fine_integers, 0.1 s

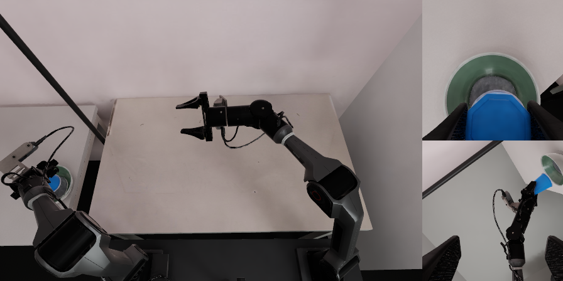R 365 137 312, 3 99 -12, -54 -9 -84, 73. L 257 619 156, 36 50 -79, 79 -61 -3, 54. Camera -24 49 894, 48 1 -88, -1 -100 -2
36532,13701,31195,-16366,5010,4018,7329,25733,61895,15580,-24416,-11805,-8216,5382

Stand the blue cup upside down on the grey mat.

36532,13701,31195,-16368,5017,4017,7400,25217,63305,14045,-24678,-12283,-7686,5214
